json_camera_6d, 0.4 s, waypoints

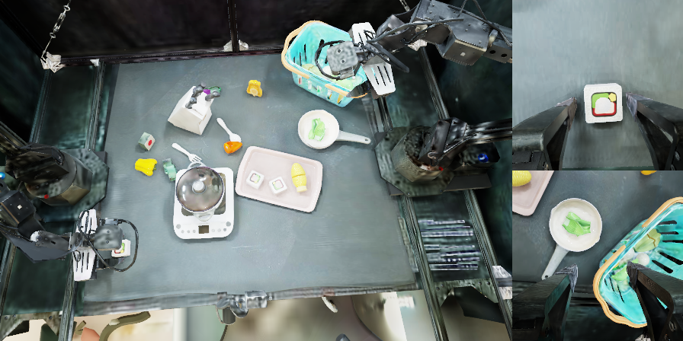R 205 -201 702, -30 20 93, -29 -95 12, 51. L -342 192 772, 39 30 87, 11 92 -37, 52. Camera 808, -1 -36 -93
{"right": {"position": [0.205, -0.201, 0.702], "rotation": [-0.909, 0.232, -0.346, -0.287, -0.951, 0.115], "gripper": 0.051}, "left": {"position": [-0.342, 0.192, 0.772], "rotation": [0.914, -0.240, -0.326, 0.112, 0.924, -0.366], "gripper": 0.052}}

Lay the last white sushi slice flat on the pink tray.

{"right": {"position": [0.205, -0.201, 0.702], "rotation": [-0.910, 0.231, -0.345, -0.286, -0.951, 0.116], "gripper": 0.052}, "left": {"position": [-0.342, 0.192, 0.773], "rotation": [0.915, -0.239, -0.326, 0.112, 0.924, -0.365], "gripper": 0.024}}
